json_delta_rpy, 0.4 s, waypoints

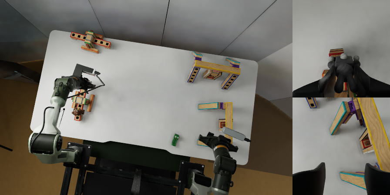R 216 -335 241, 44 -5 -89, -13 -99 -1, 49. L 361 321 134, 24 -3 -97, -10 -99 1, 27. Camera 210 -23 1295, 11 2 -99, 18 -98 0

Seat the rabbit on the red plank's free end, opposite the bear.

{"right": {"position": {"x": -0.1, "y": 0.0, "z": 0.0}, "rotation": {"roll": 0.0, "pitch": 0.0, "yaw": 0.1}, "grip": 0.51}, "left": {"position": {"x": -3.0, "y": 9.9, "z": -1.9}, "rotation": {"roll": 0.4, "pitch": -1.2, "yaw": 2.8}, "grip": 0.00}}
